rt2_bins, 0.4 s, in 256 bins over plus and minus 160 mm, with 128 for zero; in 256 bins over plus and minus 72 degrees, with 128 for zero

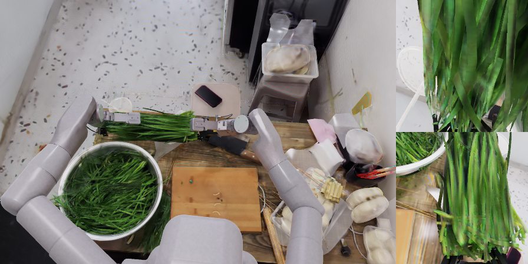R 559 59 161, 20 73 -65, 93 6 36, 24. L 562 409 151, 34 7 -94, -93 -13 -35, 0. Camera -21 16 1277, 46 2 -89, 7 -100 1

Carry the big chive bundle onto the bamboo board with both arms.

0 97 61 133 128 127 124 170 105 64 133 128 128 124 255
